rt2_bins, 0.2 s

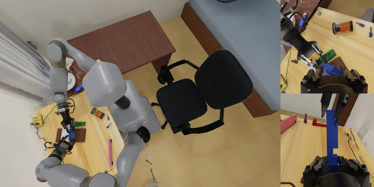R 451 -39 108, 21 82 -54, 96 -5 29, 26. L 419 6 206, -10 -49 -87, -55 75 -36, 41. Camera -7 210 1188, -13 -28 -95, -90 43 0

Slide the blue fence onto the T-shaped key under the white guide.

0 126 123 131 103 93 154 255 122 122 120 123 168 156 137
